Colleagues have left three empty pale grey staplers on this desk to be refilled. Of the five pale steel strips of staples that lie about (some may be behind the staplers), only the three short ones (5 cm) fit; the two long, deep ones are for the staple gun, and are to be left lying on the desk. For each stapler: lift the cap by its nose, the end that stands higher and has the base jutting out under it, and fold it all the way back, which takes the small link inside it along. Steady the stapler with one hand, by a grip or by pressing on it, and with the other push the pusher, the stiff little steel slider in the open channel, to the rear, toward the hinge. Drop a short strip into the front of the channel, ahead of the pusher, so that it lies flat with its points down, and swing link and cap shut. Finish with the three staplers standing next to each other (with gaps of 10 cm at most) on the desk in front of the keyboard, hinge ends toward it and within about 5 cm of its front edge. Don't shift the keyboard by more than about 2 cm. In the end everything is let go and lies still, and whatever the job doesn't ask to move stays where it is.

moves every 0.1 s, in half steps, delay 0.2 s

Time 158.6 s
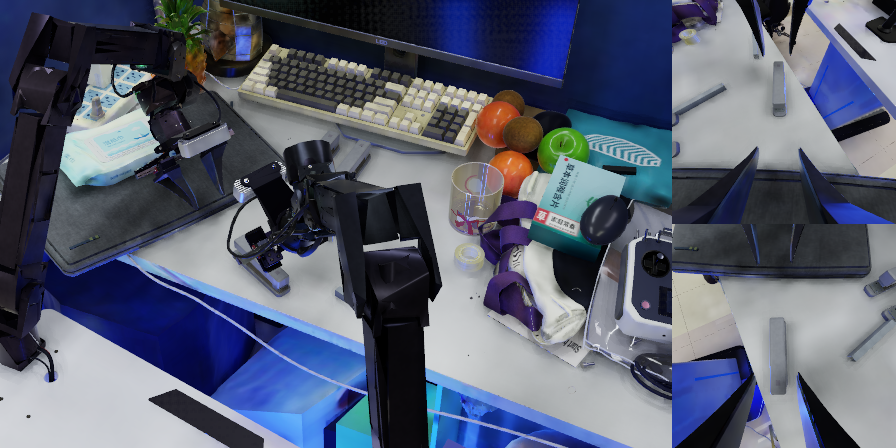C544 R474744487460579547578502563039 L450746514545568443422499437047

R549488444 L547498451507500503500
R534492464 L535498470
R532494460498498497500 L532500472506496501500
R538492449 L535502463507496503500
R549490440498498497500 L547498451507498503500
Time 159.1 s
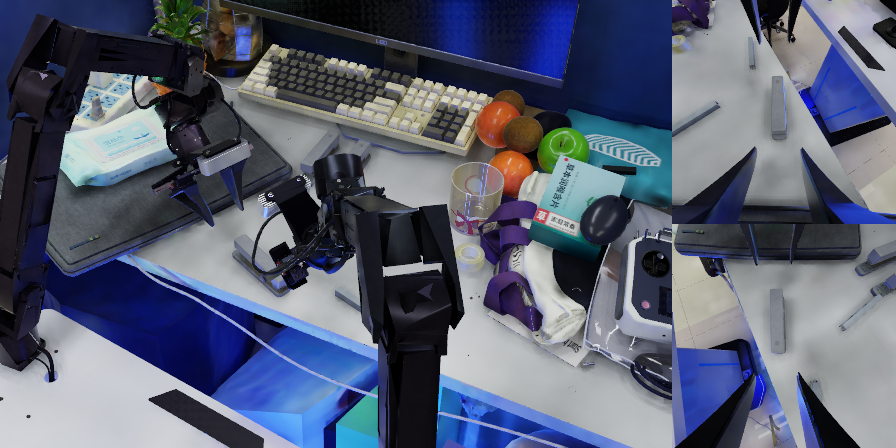C544 R482742476461580546577502564039 L457746505544571445423498436048

R532494460 L533500469
R530496459498498497500 L525500479
R537496450 L525500479506498501500
R541494449496498498500 L529498474
R532496458 L523500480
